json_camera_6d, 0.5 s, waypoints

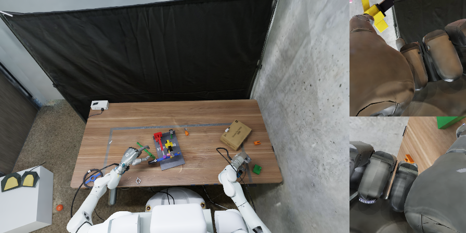R 484 316 1325, 82 41 39, -26 88 -39, 79, tips -53 -123 233, -50 -215 234, -13 -144 130, 6 -146 130, 25 -150 123. L -174 237 1307, 79 -8 61, -2 -99 -10, 45, tips -40 136 237, -39 189 236, -12 143 138, 9 144 134, 28 149 125. Camera 1391, -2 -56 -83
{"right": {"position": [0.484, 0.316, 1.325], "rotation": [0.507, -0.220, -0.833, -0.260, 0.883, -0.391], "gripper": 0.079, "thumb": [-0.053, -0.123, 0.233], "index": [-0.050, -0.215, 0.234], "middle": [-0.013, -0.144, 0.130], "ring": [0.006, -0.146, 0.130], "little": [0.025, -0.150, 0.123]}, "left": {"position": [-0.174, 0.237, 1.307], "rotation": [-0.610, -0.073, 0.789, -0.016, -0.994, -0.105], "gripper": 0.045, "thumb": [-0.040, 0.136, 0.237], "index": [-0.039, 0.189, 0.236], "middle": [-0.012, 0.143, 0.138], "ring": [0.009, 0.144, 0.134], "little": [0.028, 0.149, 0.125]}}

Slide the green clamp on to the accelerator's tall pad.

{"right": {"position": [0.537, 0.368, 1.357], "rotation": [0.419, -0.269, -0.867, -0.507, 0.723, -0.469], "gripper": 0.081, "thumb": [-0.053, -0.123, 0.233], "index": [-0.050, -0.215, 0.234], "middle": [-0.013, -0.144, 0.130], "ring": [0.006, -0.146, 0.130], "little": [0.025, -0.150, 0.123]}, "left": {"position": [-0.175, 0.237, 1.307], "rotation": [-0.610, -0.073, 0.789, -0.017, -0.994, -0.105], "gripper": 0.047, "thumb": [-0.039, 0.137, 0.237], "index": [-0.039, 0.189, 0.236], "middle": [-0.012, 0.143, 0.138], "ring": [0.009, 0.144, 0.134], "little": [0.028, 0.149, 0.125]}}
